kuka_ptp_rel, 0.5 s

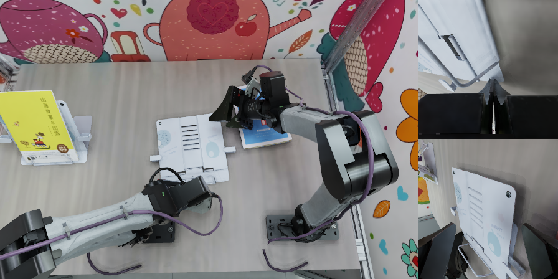R joints 15 102 46 8 -42 35, 319 -11 61, 30 78 -54, 11 -60 -79, 86. L joints -64 57 18 -41 -23 37, 127 166 16, 42 4 -91, -90 16 -41, 0. Camera -23 28 810, 35 0 -94, -2 -100 -1

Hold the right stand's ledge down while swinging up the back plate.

R: PTP_REL {A1 -0.01, A2 0.04, A3 0.05, A4 -0.08, A5 -0.03, A6 -0.04}
R: GRIP(87.0)
L: PTP_REL {A1 -0.19, A2 0.27, A3 0.30, A4 -0.12, A5 -0.05, A6 -0.22}
